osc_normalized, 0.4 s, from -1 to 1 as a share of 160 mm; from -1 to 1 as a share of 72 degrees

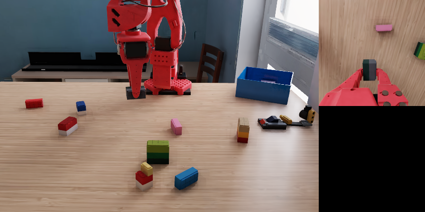R 182 -58 74, 0 0 -100, 98 19 0, 19. Camera 652 -14 245, -92 -1 -40, -1 100 0

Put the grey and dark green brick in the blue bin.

[-0.029, 0.597, 0.011, -0.001, -0.010, 0.551, 0.75]
